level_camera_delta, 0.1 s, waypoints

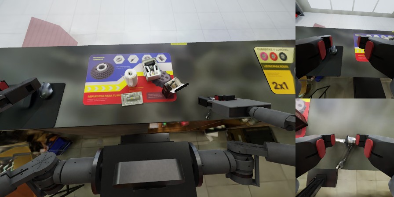R 390 672 258, -4 86 50, 100 1 8, 81. L -508 431 222, -4 60 80, 100 0 5, 106. Base. Camera 704, 2 93 36, 100 -2 0

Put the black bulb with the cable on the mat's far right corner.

R502501500500500500463 L500500500 B500500500
